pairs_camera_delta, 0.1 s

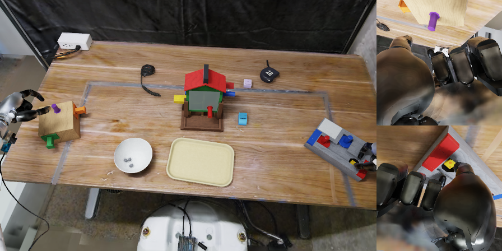R 598 125 914, -26 29 92, -67 64 -39, 27, tips 4 -139 243, 5 -174 242, 13 -139 144, 30 -147 140, 45 -146 122. L -496 -73 899, 47 -5 88, -70 -63 34, 34, tips -41 137 239, -41 180 239, -17 145 149, 0 151 138, 18 158 128. Camera 900, 0 -52 -86

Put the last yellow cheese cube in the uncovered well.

R: position x=-7 y=-25 z=-22 rotation rx=+0.1 ry=+0.2 rz=-0.6 grip=+2 thumb thumb_x=+0 thumb_y=+0 thumb_z=+0 index index_x=+0 index_y=+1 index_z=+0 little little_x=+0 little_y=+0 little_z=+0 | L: position x=+0 y=+0 z=+0 grip=+2 thumb thumb_x=+0 thumb_y=+0 thumb_z=+0 index index_x=+0 index_y=+0 index_z=+0 little little_x=+0 little_y=+0 little_z=+0
